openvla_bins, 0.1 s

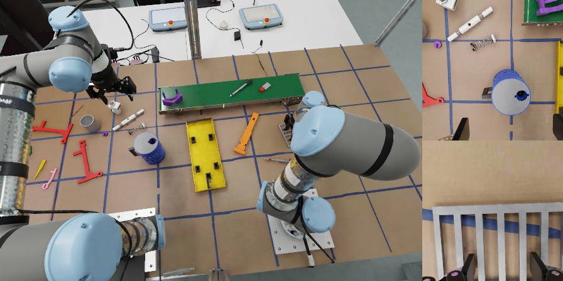R 409 -32 1117, 3 42 91, 27 87 -41, 61. L -331 -144 770, 0 42 91, 99 -14 7, 87. Camera 1019, -2 -42 -91

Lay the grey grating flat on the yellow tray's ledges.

128 128 128 128 128 127 164 128 128 128 128 128 128 253
